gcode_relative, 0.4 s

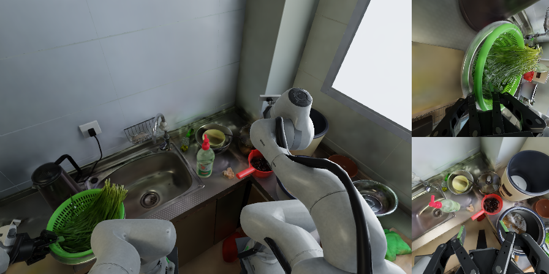R 346 -281 392, 46 1 -89, 2 -100 0, 87. L 112 590 121, 40 -46 -79, 52 -59 61, 37. Camera -316 56 1079, 70 -10 -71, -14 -99 0

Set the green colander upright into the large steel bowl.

T1 G91 G1 X11.8 Y1.7 Z-5.7 A-1.0 B0.2 C6.2 S86.6
T2 G91 G1 X-5.7 Y6.9 Z2.3 A0.0 B0.0 C0.0 S37.1
